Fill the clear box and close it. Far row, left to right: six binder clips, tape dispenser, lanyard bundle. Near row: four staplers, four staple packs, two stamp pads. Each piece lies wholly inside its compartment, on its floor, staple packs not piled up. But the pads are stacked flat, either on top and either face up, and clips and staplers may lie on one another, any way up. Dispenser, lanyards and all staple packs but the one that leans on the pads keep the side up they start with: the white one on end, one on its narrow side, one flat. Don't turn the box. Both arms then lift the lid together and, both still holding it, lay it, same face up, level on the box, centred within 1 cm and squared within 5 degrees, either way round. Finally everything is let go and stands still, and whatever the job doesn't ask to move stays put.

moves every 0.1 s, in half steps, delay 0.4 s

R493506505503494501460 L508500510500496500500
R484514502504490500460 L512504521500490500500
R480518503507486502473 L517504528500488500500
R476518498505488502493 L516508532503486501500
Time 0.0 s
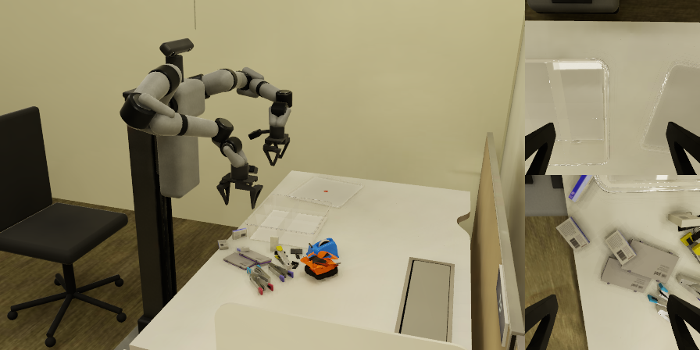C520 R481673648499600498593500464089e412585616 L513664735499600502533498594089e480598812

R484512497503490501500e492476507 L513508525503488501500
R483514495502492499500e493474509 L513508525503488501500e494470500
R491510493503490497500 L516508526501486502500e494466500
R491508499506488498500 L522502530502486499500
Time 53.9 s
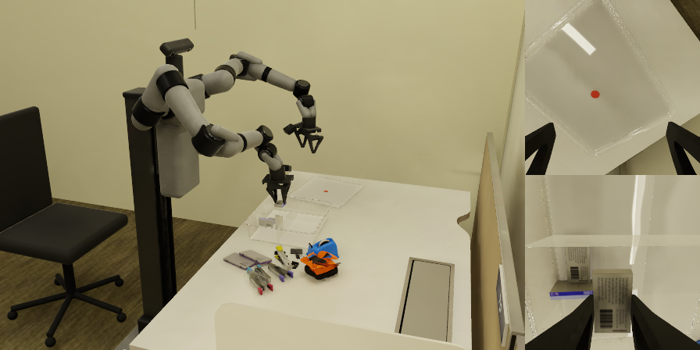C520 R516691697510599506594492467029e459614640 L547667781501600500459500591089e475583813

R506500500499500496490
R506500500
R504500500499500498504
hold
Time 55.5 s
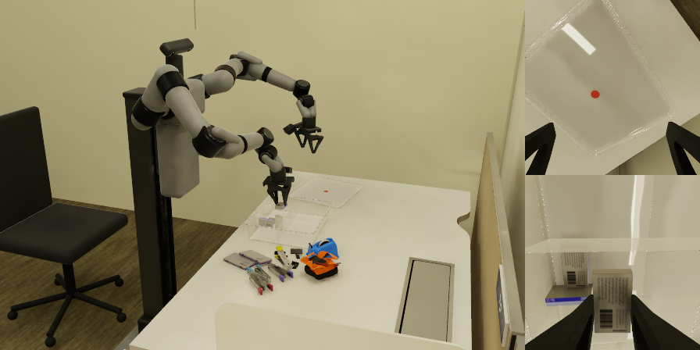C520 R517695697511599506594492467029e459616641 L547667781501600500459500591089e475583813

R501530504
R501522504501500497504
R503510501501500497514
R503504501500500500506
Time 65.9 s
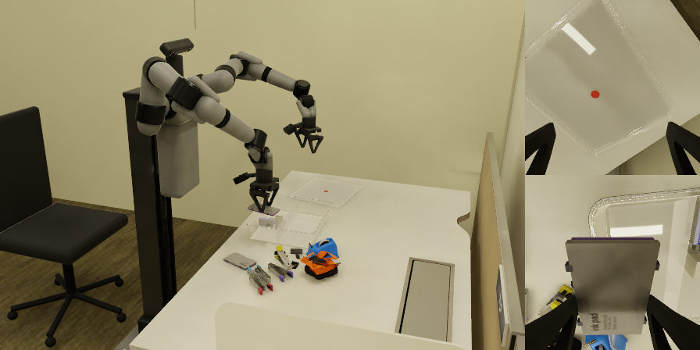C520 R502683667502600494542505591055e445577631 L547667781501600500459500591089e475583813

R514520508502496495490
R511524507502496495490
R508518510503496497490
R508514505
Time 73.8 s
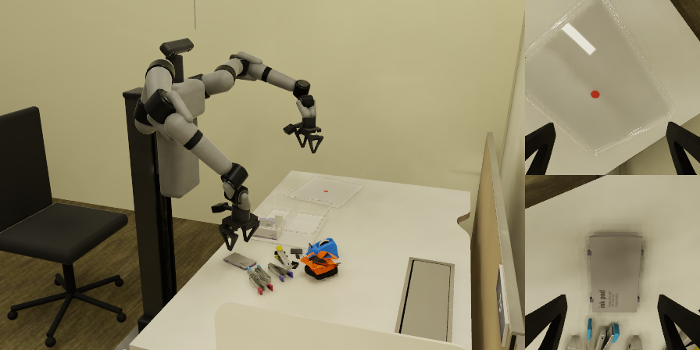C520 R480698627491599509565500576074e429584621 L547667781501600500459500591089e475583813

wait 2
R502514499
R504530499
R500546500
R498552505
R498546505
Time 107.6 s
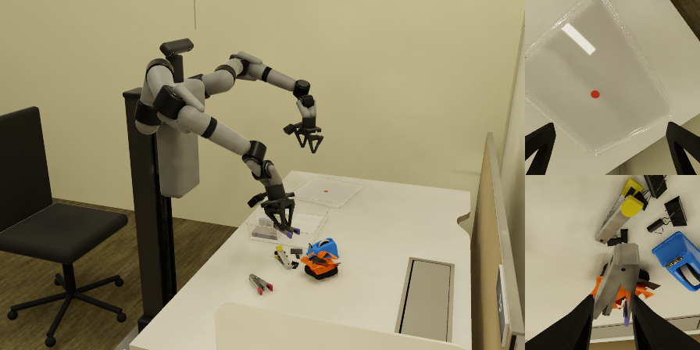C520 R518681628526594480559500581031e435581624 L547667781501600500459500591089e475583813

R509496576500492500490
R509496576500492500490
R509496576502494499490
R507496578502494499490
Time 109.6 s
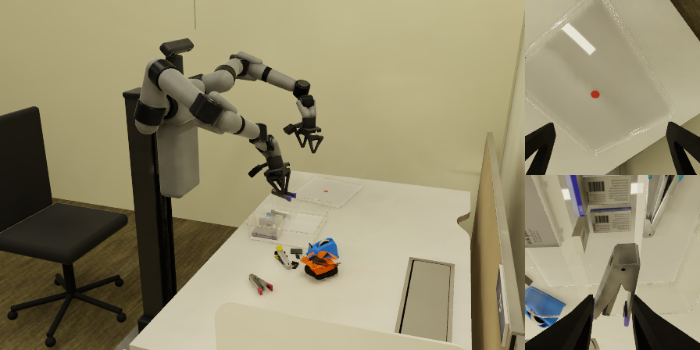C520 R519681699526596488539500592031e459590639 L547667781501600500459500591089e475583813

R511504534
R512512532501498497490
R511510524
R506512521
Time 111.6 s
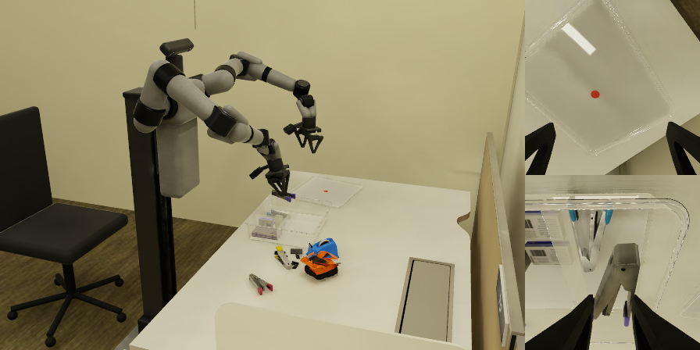C520 R520691718526596490535500594031e467602651 L547667781501600500459500591089e475583813

hold
hold
hold
hold
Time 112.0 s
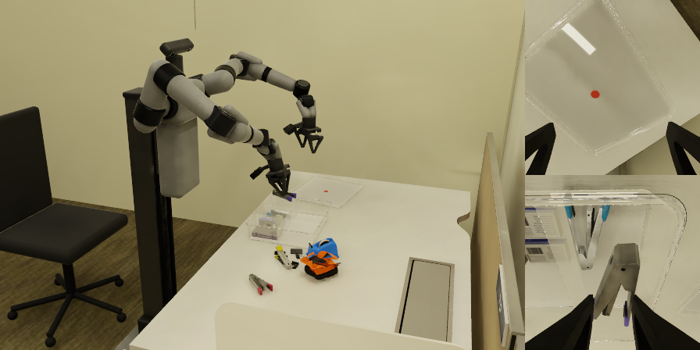C520 R521691718527596491535499594031e467602651 L547667781501600500459500591089e475583813

R500516500500498500490
R500532500
R496548500
R494552502
R497548503
R497540503
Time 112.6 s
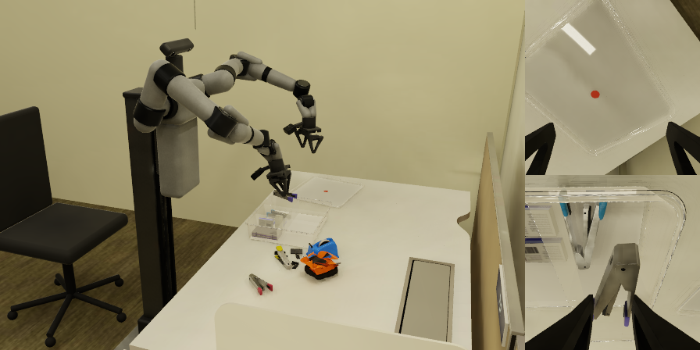C520 R522693718528596491535499594031e468604652 L547667781501600500459500591089e475583813

R499528503
R497522503
R499510503501498502514
R497504503499498503507
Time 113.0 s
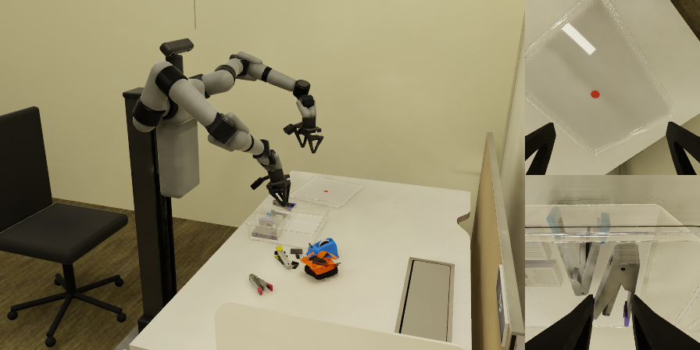C520 R521703718528596491535499594031e468609654 L547667781501600500459500591089e475583813

R498482501
R498464501
R497442499
R500430496
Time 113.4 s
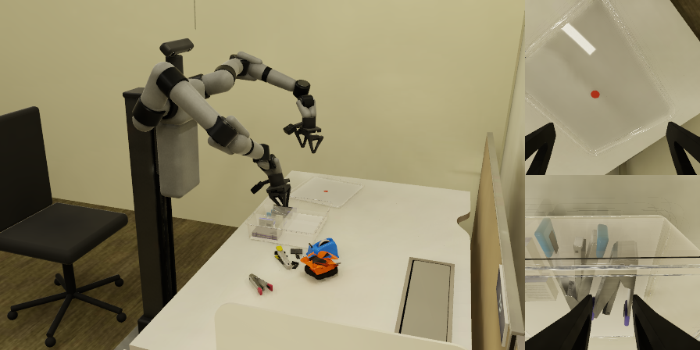C520 R521705718528596491534499594039e468610654 L547667781501600500459500591089e475583813

R500434483501506502500
R496444478503510503500
R493460464504512505500
R497470456504512505500
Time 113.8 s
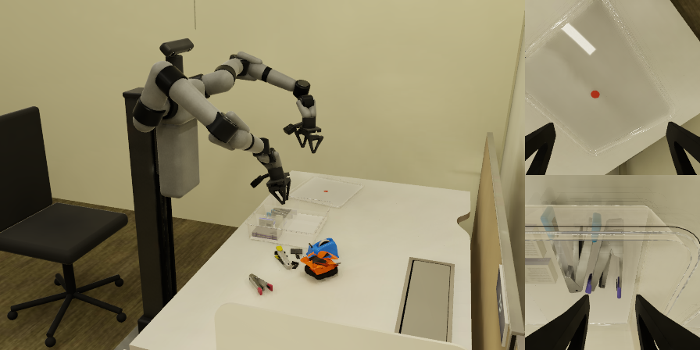C520 R521698720528596492533498594037e468607653 L547667781501600500459500591089e475583813

R497484439505516507500
R495492429507518508500
R495498423507518508500
R494498421507518508500
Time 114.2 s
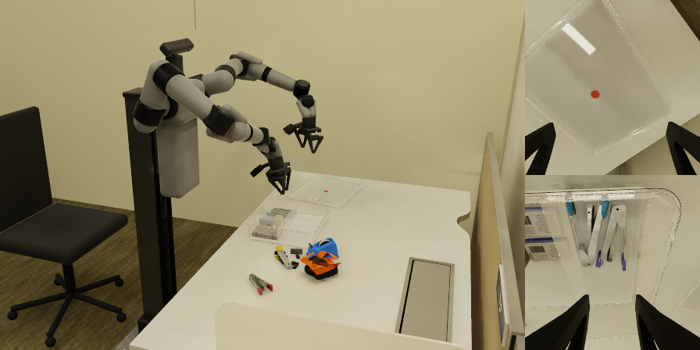C520 R521688716526596493538496593037e466600648 L547667781501600500459500591089e475583813

R491496424509518507500
R492496426509518507500
R493496424509518507500
R494496426509518507500
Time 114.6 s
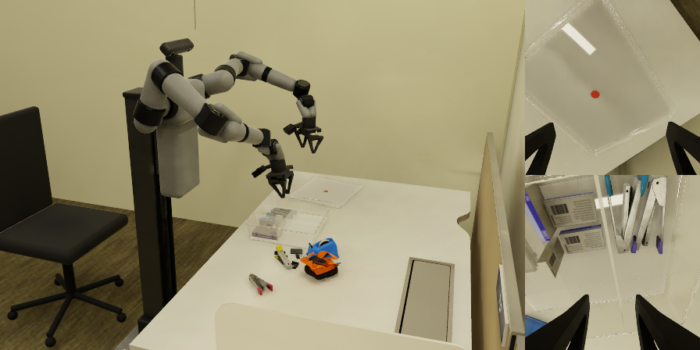C520 R521687703522597494549494587037e460598640 L547667781501600500459500591089e475583813

R493498424507518508500
R493498424507518508500
R495498423507518508500
R494500421507520508500
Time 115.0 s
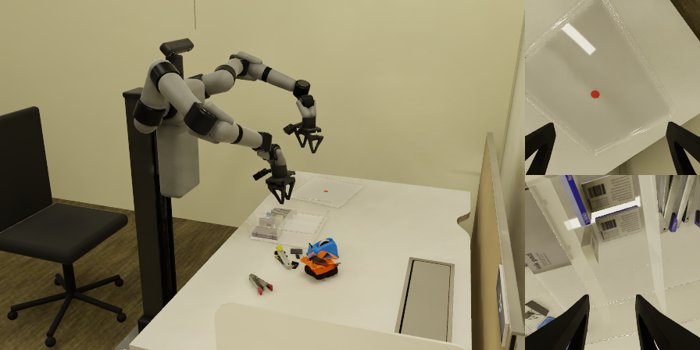C520 R520686688517599498559492580037e454595633 L547667781501600500459500591089e475583813

R491500422508520510500
R489500425508518510500
R493500424507518508500
R494500426507518508500
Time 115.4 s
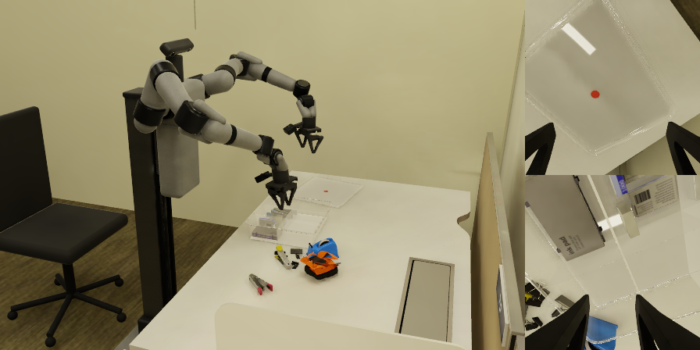C520 R519686672512599501570491571037e447593628 L547667781501600500459500591089e475583813

R492500426507520508500
R492498426508520510500
R489498425508518510500
R489500423506518511500
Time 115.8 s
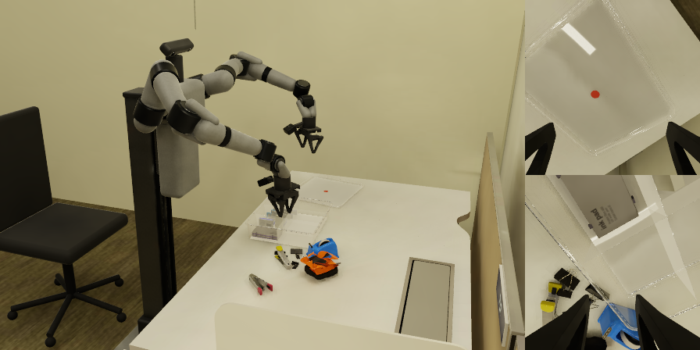C520 R518686657507600504578492562037e443592625 L547667781501600500459500591089e475583813

R488502426506518511500
R490502431506518511500
R492500460503512508500
R492508473502508506500
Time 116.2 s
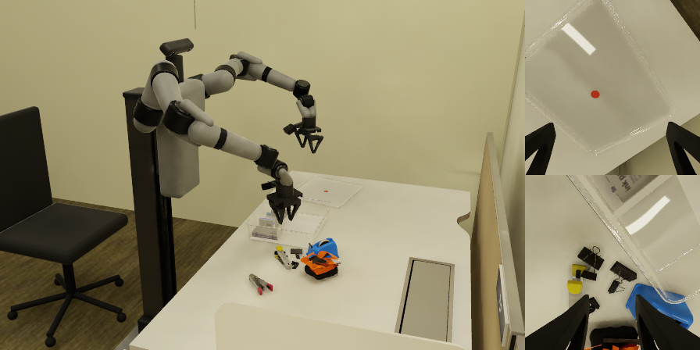C520 R518686645503600508585493553037e440592623 L547667781501600500459500591089e475583813

R493516475504508505500
R494514479504506505500
R495518491504506505500
R499520503504504505500
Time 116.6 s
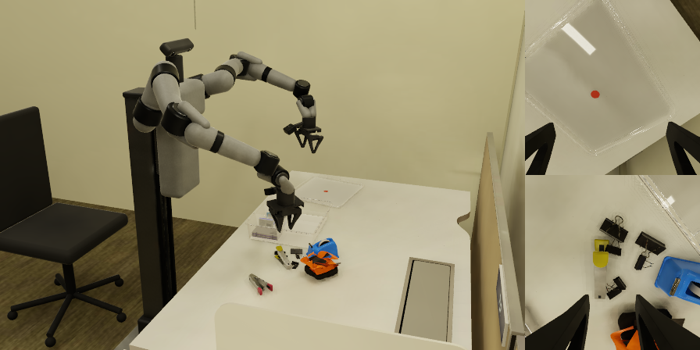C520 R517687632499600509590497543037e440593622 L547667781501600500459500591089e475583813

R501522502504504505500
R497518499503504503500
R498512501
R500510504
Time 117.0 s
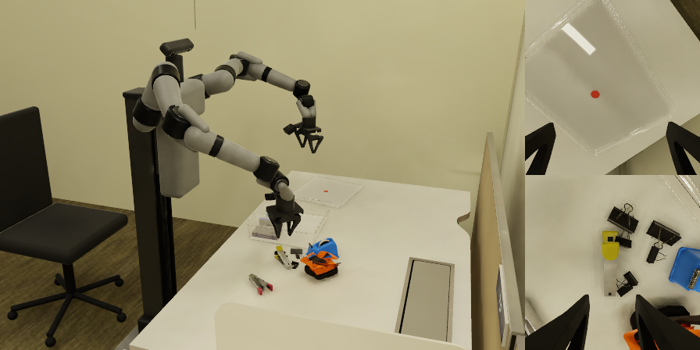C520 R516690628498599510592498539037e440596622 L547667781501600500459500591089e475583813

R501508502
R503508501
R502508499
R503508501
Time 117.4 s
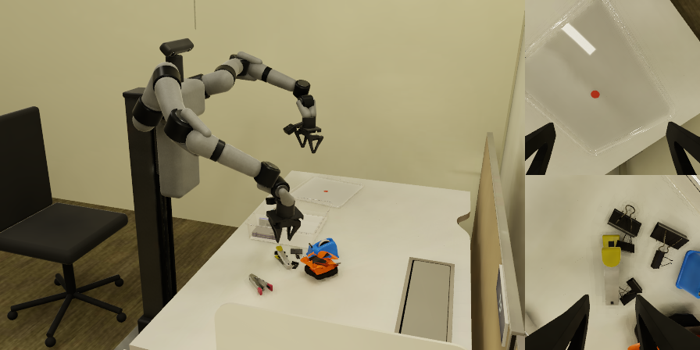C520 R516694628496599512593500537037e441598623 L547667781501600500459500591089e475583813

R501506504
hold
hold
hold
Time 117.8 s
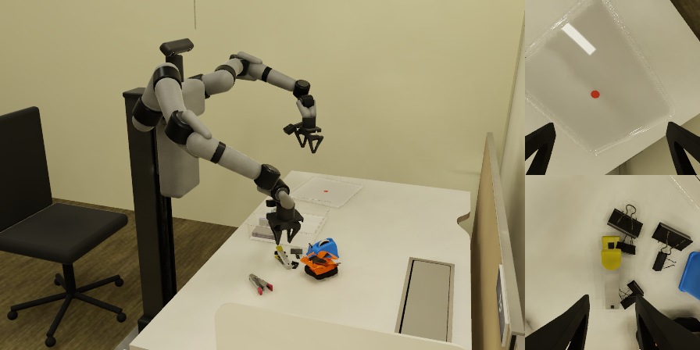C520 R516697628496599512593500537037e442599623 L547667781501600500459500591089e475583813

hold
hold
hold
hold
R498518501
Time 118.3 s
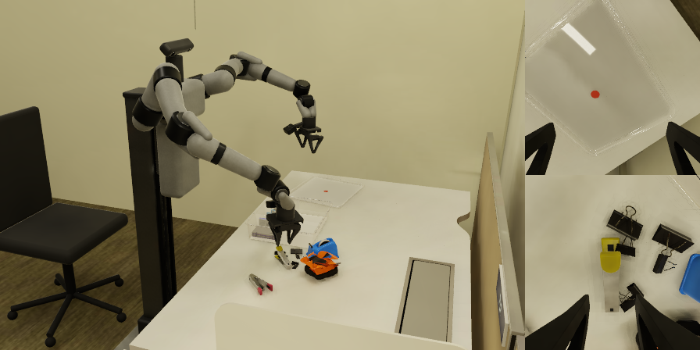C520 R516697628496599512593499537037e442600623 L547667781501600500459500591089e475583813

R497536503500498500500
R493550505
R495550508501496502500
R498536507
R500526506
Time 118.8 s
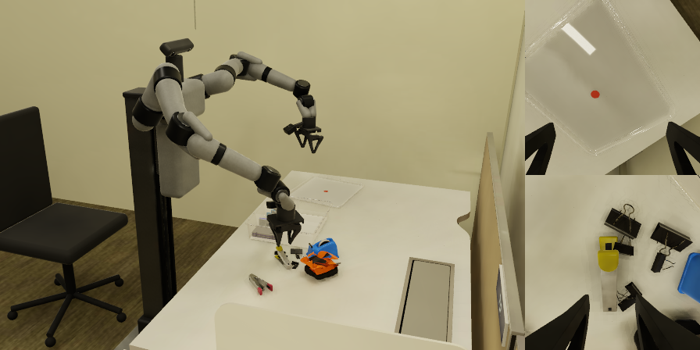C520 R516700628497599511593499537037e443602624 L547667781501600500459500591089e475583813

R501512502500500500471
R500504500500500500471
R500500500500500500485
R500502500500500500492
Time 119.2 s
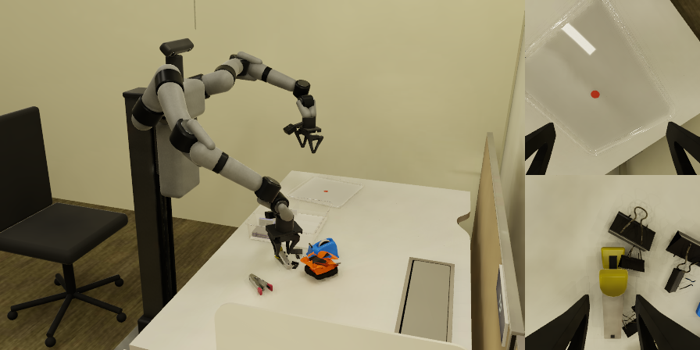C520 R515707629496599512592500539037e445606625 L547667781501600500459500591089e475583813

R500500500500500500492
R500500500500500500492
R500490500
R500480500
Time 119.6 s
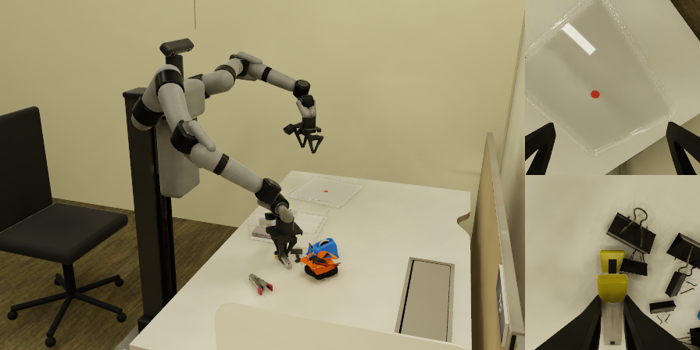C520 R515708629496599512592499539017e445607626 L547667781501600500459500591089e475583813

R500460500
R499446498
R498432494
R497424492
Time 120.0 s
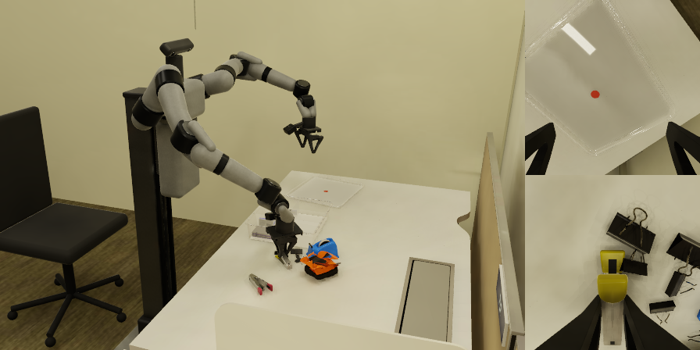C520 R516707629496599512592499539017e445606625 L547667781501600500459500591089e475583813

R498426494
R500434494
R496464495
R495488498
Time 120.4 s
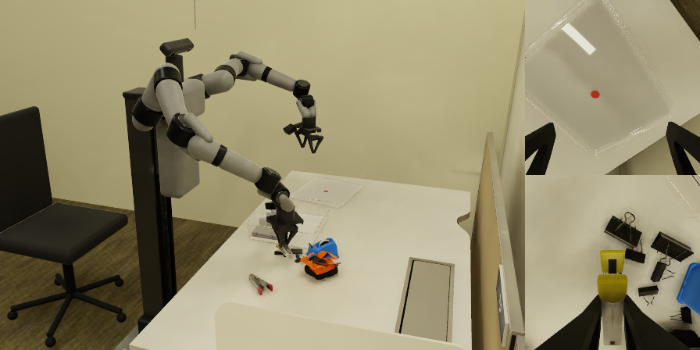C520 R516697630496599512592498540017e442600624 L547667781501600500459500591089e475583813

R492500501
R492500501
R494500500
R494500500
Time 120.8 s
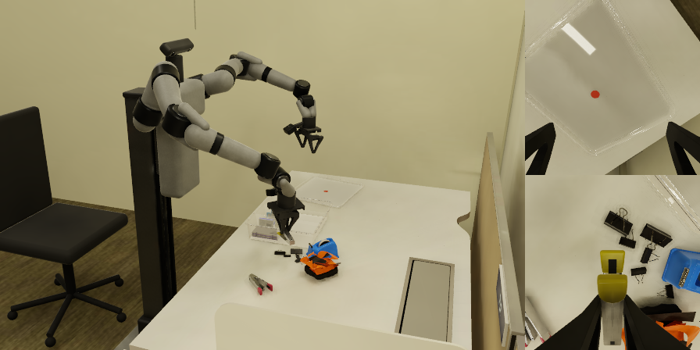C520 R517687629497599512592498540017e440594622 L547667781501600500459500591089e475583813

R496500501
hold
hold
hold
